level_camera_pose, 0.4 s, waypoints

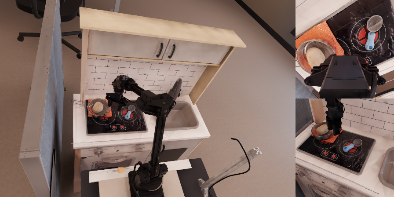R 43 693 560, 0 100 -3, 96 -1 -28, 37. Camera 764, 20 72 66, 96 -27 0
R511673390500600497596499472037

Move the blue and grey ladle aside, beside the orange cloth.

R529677392500600499594500467034
